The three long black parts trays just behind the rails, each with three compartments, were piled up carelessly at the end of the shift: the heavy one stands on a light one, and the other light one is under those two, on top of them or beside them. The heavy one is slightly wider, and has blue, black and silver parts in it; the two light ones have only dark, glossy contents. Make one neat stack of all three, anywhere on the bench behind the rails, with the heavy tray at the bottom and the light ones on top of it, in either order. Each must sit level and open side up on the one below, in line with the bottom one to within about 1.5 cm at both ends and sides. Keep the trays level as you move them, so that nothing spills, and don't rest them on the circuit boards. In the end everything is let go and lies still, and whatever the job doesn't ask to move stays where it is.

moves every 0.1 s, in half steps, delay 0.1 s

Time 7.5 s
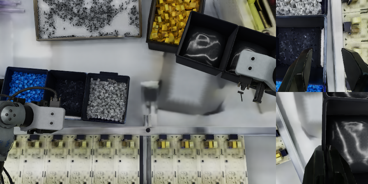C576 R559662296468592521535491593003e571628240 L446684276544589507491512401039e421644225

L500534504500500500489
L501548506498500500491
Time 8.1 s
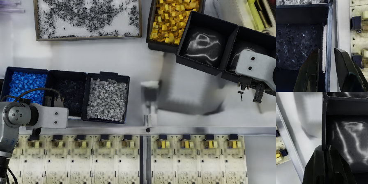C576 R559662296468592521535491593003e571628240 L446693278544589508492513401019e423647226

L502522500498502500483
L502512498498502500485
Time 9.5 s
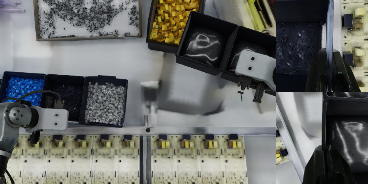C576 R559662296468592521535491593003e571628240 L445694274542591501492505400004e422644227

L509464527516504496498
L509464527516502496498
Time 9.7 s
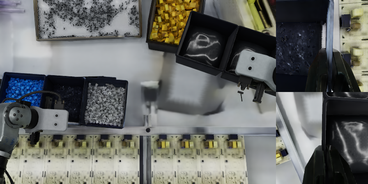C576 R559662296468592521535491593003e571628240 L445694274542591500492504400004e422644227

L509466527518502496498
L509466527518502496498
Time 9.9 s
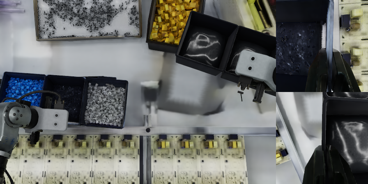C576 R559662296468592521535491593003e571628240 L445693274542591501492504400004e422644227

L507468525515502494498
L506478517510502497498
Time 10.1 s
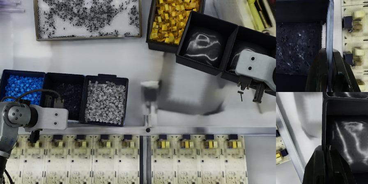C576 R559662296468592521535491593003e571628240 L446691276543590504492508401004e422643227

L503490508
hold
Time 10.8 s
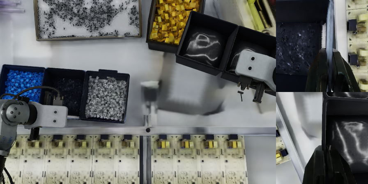C576 R559662296468592521535491593003e571628240 L446689277544590506491511401004e422643227

L530490503
L549488505
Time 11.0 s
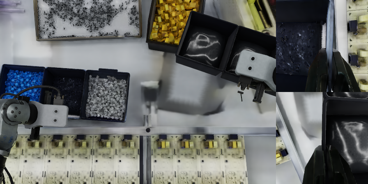C576 R559662296468592521535491593003e571628240 L447689278544590506492511401004e422643227

Re504482496 L579488507
Re504478496 L597494507
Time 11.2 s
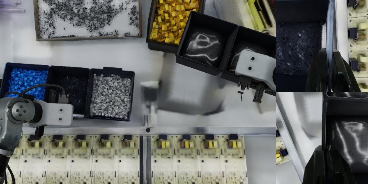C576 R559661296469593521535491593003e571628240 L451687279544590507492512401004e422643229

R502504498 L619500507
R500510496 L627506506498502502498
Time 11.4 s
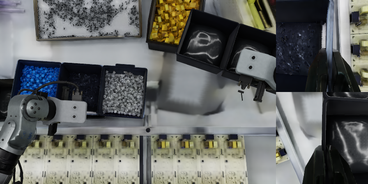C576 R559661296469593522535490593003e571626240 L461686280545589507491512401004e424645232

R504502500 L634510509
R504498502 L632510510
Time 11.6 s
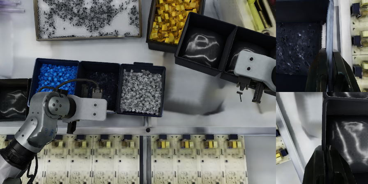C576 R559662296469593520534491593003e571626240 L476685281547588506491511401004e430648240

L632512512501502506498
Re502480496 L631510516503502506498
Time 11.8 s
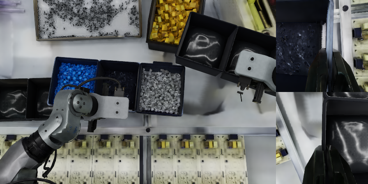C576 R559662296469593521535491593003e571626240 L488686282546588504490510401004e438650246

Re502478496 L631512518503502506498
L629512518505500508498
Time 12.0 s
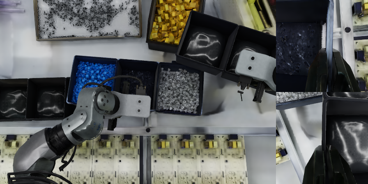C576 R559661296469592522535490593003e571625240 L497686282547588503489509401004e445651250

R500508496 L615524519507500507498
L603536521507500507498
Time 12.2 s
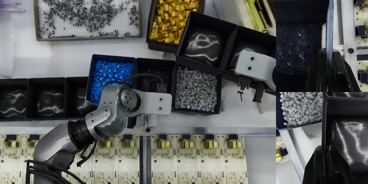C576 R559662296469593521535491593003e571624239 L508687283546589503490509401004e455651254

L583554519507502505498
L566566519509504505498
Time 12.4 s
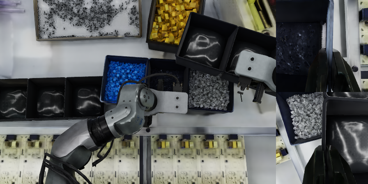C576 R559662296469593520535491593003e571624239 L517691284545589503492507401004e463652255

L545572511510508503498
L531580507510508503498
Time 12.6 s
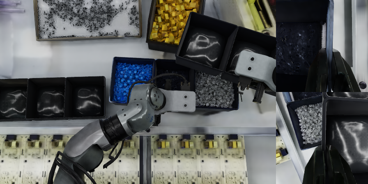C576 R559662296469593520535491593003e571623239 L521697286545589503493507400004e468654254

Re500484498 L520572496510510503498
Re500482498 L515562494512512503498
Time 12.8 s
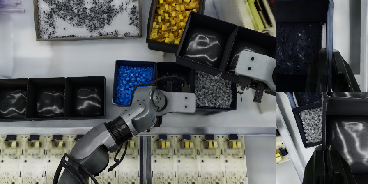C576 R559662296469593521535491593003e571623239 L521705287544590504495507400004e471656252

R500504498 L519540488512514503498
R502510496 L526526483510516501498
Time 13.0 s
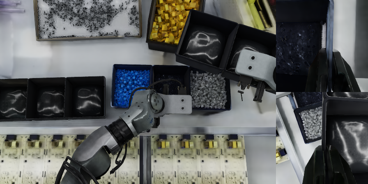C576 R559661296469593521534491593003e571621239 L520712287543590506496509400003e472658251

L528516479508516501498
L523514475504516502498
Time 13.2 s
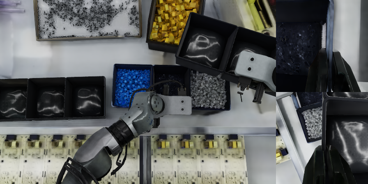C576 R559662296469593520535491593003e571621239 L520712288544590508496511401004e472659250

R500496502 L521518474502516502514
L521524470502514502505
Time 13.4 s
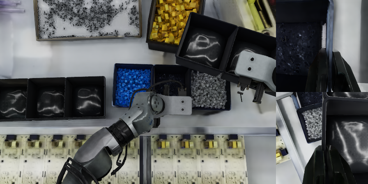C576 R559662296469593520535491593003e571621239 L521712288545589509495512401005e472659250

L512522466499512506510
L500524464495508511507
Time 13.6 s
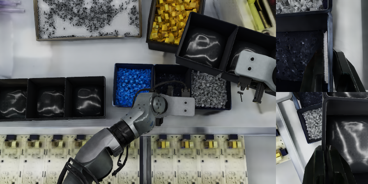C576 R559662296469593521535491593003e571621239 L523712288548587511493516402010e472659250

L502512462493508511508
Re498486498 L498506460493508511500
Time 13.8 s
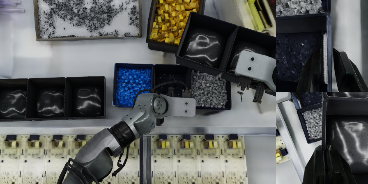C576 R559662296469593521535491593003e571621239 L524711288548587511493516402016e472659250

Re498486498 L495484458493508511507
R500504498 L497464456493508511506
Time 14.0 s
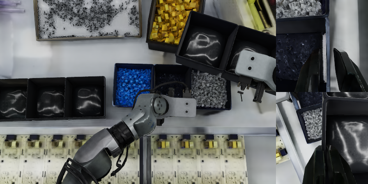C576 R559661296469593522535490593003e571620239 L524709288548587511493516402019e471659250

R500510496 L485450453491508511509
L471448455491506509507
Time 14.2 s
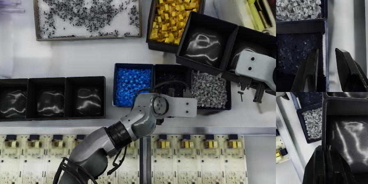C576 R559662296469593521535491593003e571620239 L523702286547588511492517402025e468658252

L435464457491502509507
L411480458489500509500
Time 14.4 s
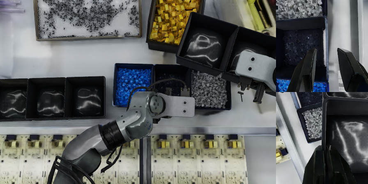C576 R559662296469593521535491593003e571620239 L519697286546588511492517402029e464656252

R488500497500496500497 L379498461489498509505
R477502496 L367510460489498507500e394514455
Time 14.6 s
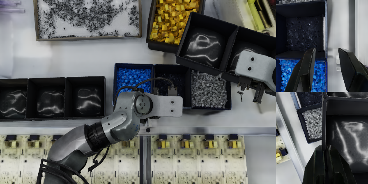C576 R559662296469593521535491593003e571620239 L509694286544589513494517402032e456656252

R455508489500490500497 L359514461489498507500e395510441
R436512485500486500497 L362510469491500505500
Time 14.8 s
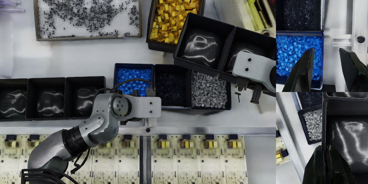C576 R557662295469593520534491594003e571619239 L496694284542590512497515401034e446656248

R415524479500480500497 L358508475492500505500
R401534477500480500497 L360514471488498503500
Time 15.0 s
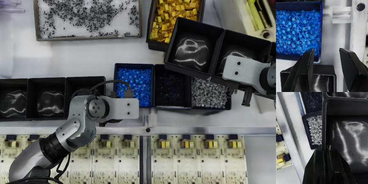C576 R551664294468593519529491595003e571619239 L482693284540590514499516401034e437655242

R394550473500478500497 L362516469488500503500
R396562473500478500497 L360518471488498501500
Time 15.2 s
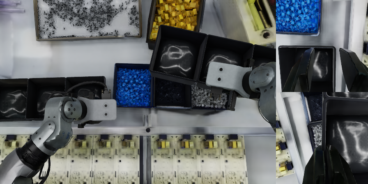C576 R542667292467593517523491597003e570620240 L469693283539591514500516401034e429652236

R407568476500480500497 L360520473488500501500
R419570481502484500497 L360524473486498502500
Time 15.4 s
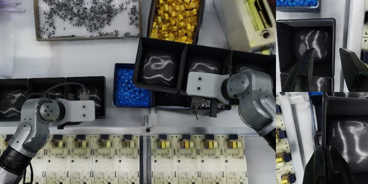C576 R533673289466593514516491598003e568623242 L456693282538591515501516401034e425648231

R440564485502488500497 L376532473486498502500
R456556489502490500497 L392544468484496502500
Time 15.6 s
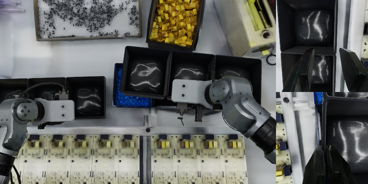C576 R526679288465593512511491599003e566626245 L445692282538591516501517401034e423646228

R475536495502494500497 L426550466482498504500
R488524499 L450554465480498504500
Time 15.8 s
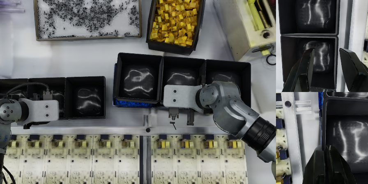C576 R522684286464593511509492599003e565628246 L435693283538591517502518402034e423646228

R498512502 L476548464480500504500
R498506502 L486546461480500504500
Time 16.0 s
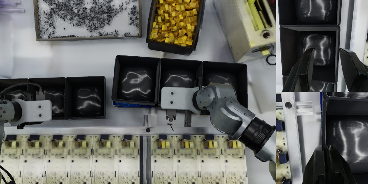C576 R522685286464593511509491599003e565629246 L433694283538591518502518402034e423646228

L494540460478500504500
L494540462478500504500
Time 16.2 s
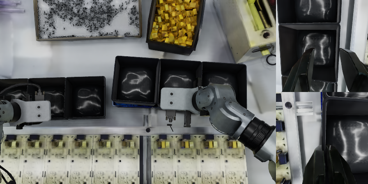C576 R522685286464593511509491599003e565629246 L433694283538591518502518402034e423646228

L494540462478498504500
L494540462478498504500
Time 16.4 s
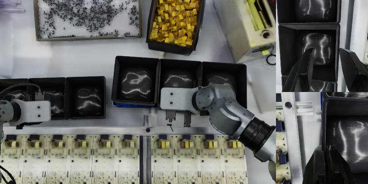C576 R522685286464593511508491599003e565629246 L433695282538591517502517402034e423646228

L497530470484498502500
L498516484492500501500
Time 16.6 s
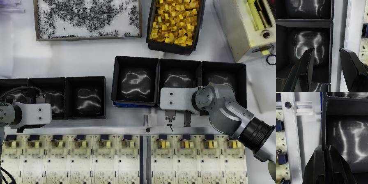C576 R522685286464593511508491599003e565629246 L432698280537592512502512401034e423647228

L499508490
L500504496
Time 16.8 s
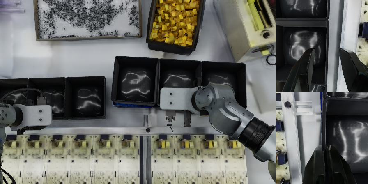C576 R522685286464593512508491599003e565630246 L432699279537592511502510401034e423647228

hold
hold
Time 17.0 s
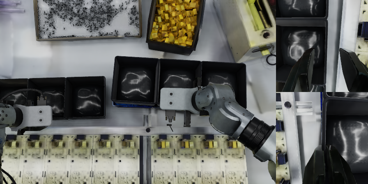C576 R522686286464593512508491599003e565630246 L432699278537592510502510401034e423647228

hold
R498508504 L500510500
R497518508500498500497 L500518502
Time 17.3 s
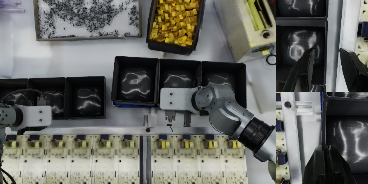C576 R522686286464593512508491599003e564630247 L432699278537592510502510400034e423647228

R494532515500494500497 L499538506500500500486
R494542519500494500497 L497550508500500500486
